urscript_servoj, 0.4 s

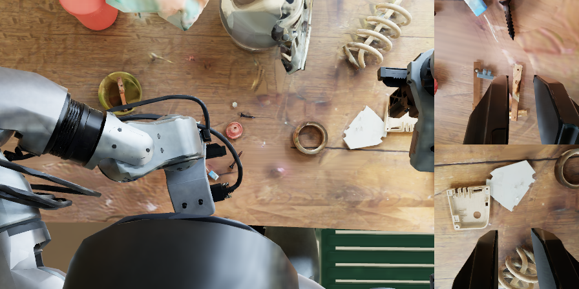R joints -90 -79 81 14 0 -75 77, 216 -216 142, -19 1 -98, 4 100 0, 19. L joints -93 42 -110 -36 10 32 -59, 159 47 29, -2 0 -100, -26 96 1, 15. Camera 141 -4 705, 4 1 -100, 5 -100 -1
servoj([-1.5651, -1.3705, 1.4205, 0.2470, 0.0020, -1.3175, 1.3359]) # right
rq_move(197) # right
servoj([-1.6215, 0.7351, -1.9239, -0.6239, 0.1731, 0.5553, -1.0318]) # left
rq_move(207) # left

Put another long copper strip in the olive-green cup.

rq_move(200) # right
servoj([-1.5950, 0.7158, -1.9573, -0.5720, 0.2082, 0.5328, -0.9978]) # left
rq_move(206) # left
